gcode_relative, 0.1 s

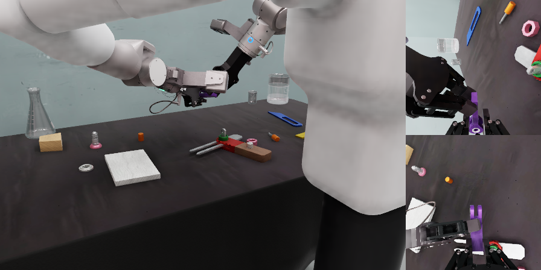R 515 -15 148, 35 47 -81, 28 -88 -39, 18. L 539 1 135, 45 -79 -42, -31 30 -90, 22. Camera -321 454 366, 83 -44 -34, -46 -89 0

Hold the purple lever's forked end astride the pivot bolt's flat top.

T1 G91 G1 X0.3 Y-0.5 Z-0.5 A-0.1 B-0.1 C0.0 S0.0
T2 G91 G1 X-0.1 Y-0.3 Z0.2 A0.0 B0.0 C0.0 S0.0
